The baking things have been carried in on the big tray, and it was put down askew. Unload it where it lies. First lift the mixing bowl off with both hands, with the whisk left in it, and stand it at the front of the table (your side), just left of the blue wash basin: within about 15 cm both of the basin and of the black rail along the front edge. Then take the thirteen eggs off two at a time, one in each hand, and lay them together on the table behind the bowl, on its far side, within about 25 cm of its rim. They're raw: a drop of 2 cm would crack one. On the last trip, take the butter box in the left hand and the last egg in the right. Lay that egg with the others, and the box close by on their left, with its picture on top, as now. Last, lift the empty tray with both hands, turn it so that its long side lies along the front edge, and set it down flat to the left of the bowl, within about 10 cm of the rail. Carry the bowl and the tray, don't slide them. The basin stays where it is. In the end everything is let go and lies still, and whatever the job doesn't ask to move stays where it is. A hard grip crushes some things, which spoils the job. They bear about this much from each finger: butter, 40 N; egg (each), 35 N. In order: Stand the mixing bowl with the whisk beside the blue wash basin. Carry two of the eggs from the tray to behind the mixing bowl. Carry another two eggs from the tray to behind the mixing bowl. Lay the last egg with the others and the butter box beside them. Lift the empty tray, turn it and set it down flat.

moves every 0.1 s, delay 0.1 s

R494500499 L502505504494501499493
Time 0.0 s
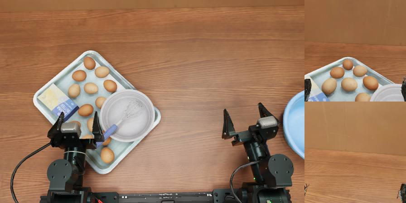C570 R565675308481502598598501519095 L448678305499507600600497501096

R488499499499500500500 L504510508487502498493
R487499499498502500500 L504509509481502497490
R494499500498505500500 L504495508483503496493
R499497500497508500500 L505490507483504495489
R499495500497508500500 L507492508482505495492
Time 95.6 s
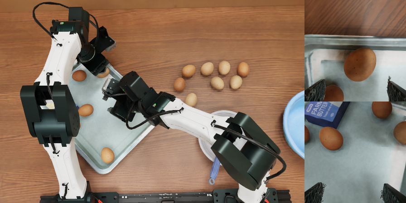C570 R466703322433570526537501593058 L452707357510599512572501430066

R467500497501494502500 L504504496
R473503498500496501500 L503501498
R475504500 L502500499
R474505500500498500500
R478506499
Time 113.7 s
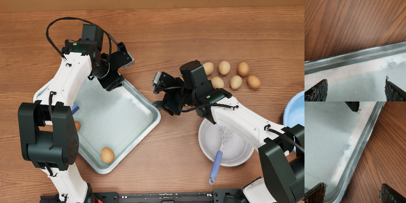C570 R502701326431568525535500594055 L470704344531594517554497416061

R457499485500481502500 L484487504504499496500
R457500484500481502500 L485488504504499496500
R457499484500480502500 L486488504504500496500
R457498485500480502500 L487489504504500497500
R457499485500480502500 L487489504504500497500
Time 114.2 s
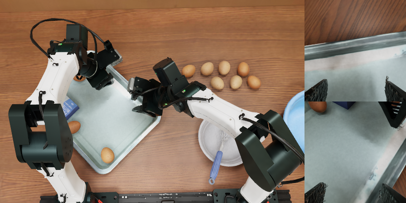C570 R484702321427568507511501599055 L460704346531593519558497419061

R457499485500480502500 L488489505504500497500
R457499484500480502500 L487490505504500496500
R458499484500480503500 L487490505504499496500
R458498484500480503500 L486490506504499496500
R458499484500480503500 L486491507503499497500
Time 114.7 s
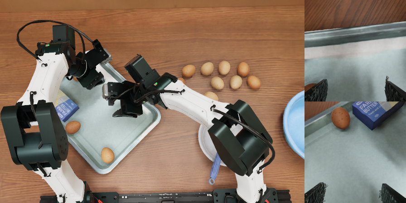C570 R466702317428569489486502599055 L453704346531593522562498422061

R457499484500481503500 L483492508503499497500
R457500484500482503500 L481492510504499497500
R458501484500484503500 L475494511503499497500
R460502485500487503500 L473497511502499496500
R473501488500491503500 L481497510502500497500
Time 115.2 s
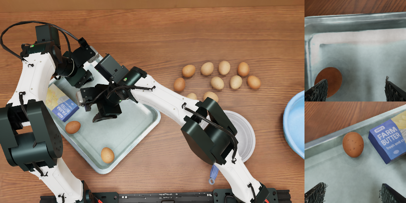C570 R449703312432569474465502594055 L442703348530592526566499425061

R477503489499494502500 L484498510503501497500
R480503491498496501500 L487498510503502497500
R480504492498496501500 L485498510502502497500
R483507490497497500500 L487498509502502497500
R489505492497498500500 L494497508502503497500
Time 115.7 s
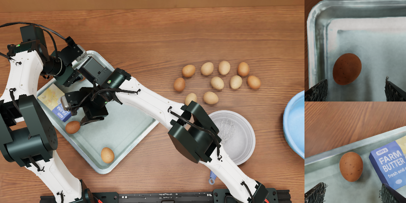C570 R439704309433568470458499591055 L433705350530592527568499427061

R492506493497499500500 L499498508502503497500
R494507494497499500500 L501500508502503497500
R494509494497499500500 L501502507502502497500
R493510494497500500500 L500503507502502497500
R492509494497500500500 L500503507502502497500
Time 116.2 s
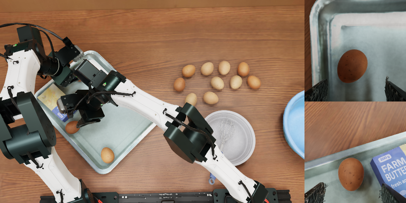C570 R436706308433568469457499590055 L431707350530592526568498427061

R492508494 L500504508502502497500
R494506495 L501502508503502497500
R496504497 L502499508503502498500
R497503498 L503498507503502498500
R497502498 L503498506502502497500
